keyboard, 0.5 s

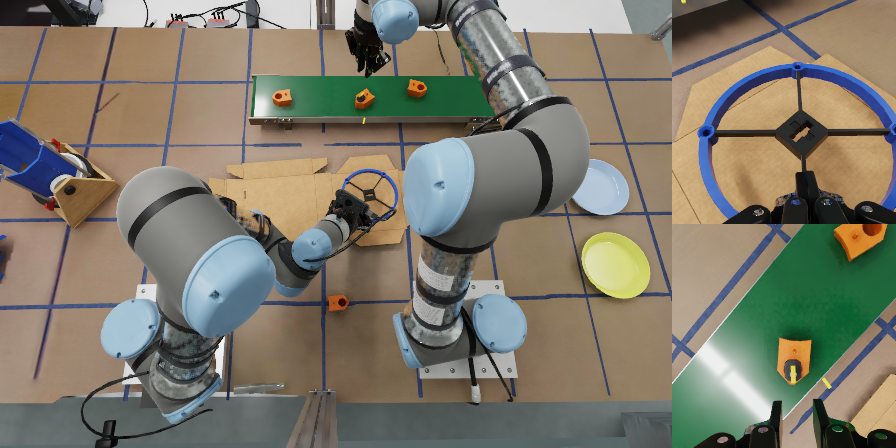R 84 764 677, 0 100 0, 68 0 -73, 24. L 78 934 354, 41 69 59, 83 -2 -56, 3. Camera 987, 1 95 31, 100 -1 0

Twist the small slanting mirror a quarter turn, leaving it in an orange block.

R> x1 L> f18 x3
